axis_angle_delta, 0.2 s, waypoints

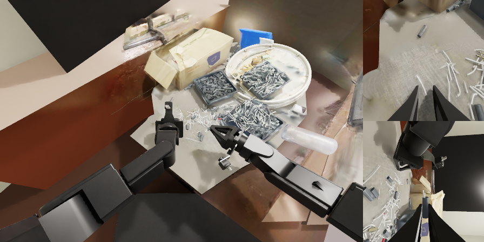R 475 -84 105, 58 81 -7, 8 3 100, 8. L 557 71 13, 76 -1 -64, -1 -100 0, 20. Base. Camera 217 25 602, 50 0 -86, 1 -100 0

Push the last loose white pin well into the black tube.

right position: -0.1 0.2 0.1; rotation: -0.77 -0.44 0.47 0.1; gripper: 0.2
left position: 0.2 0.1 0.0; rotation: 0.55 -0.24 0.80 0.3; gripper: 1.5
base: 0.0 0.0 0.0
